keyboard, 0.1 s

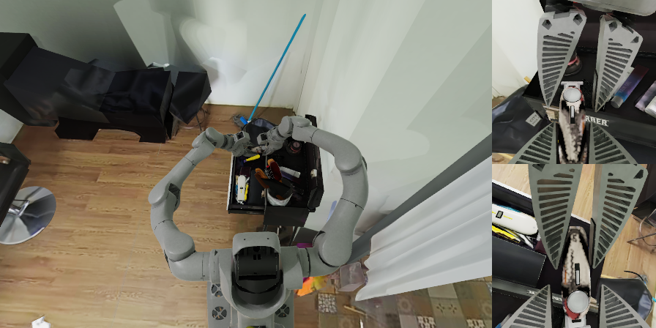R 94 1192 827, -31 92 25, -23 -33 92, 56. L 45 1193 815, 63 72 28, 26 15 -95, 37. Camera 1340, 0 85 52, 100 0 0

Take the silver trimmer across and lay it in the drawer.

R> d5 r13 s2 z2 L> a4 r2 q2 l1 x14
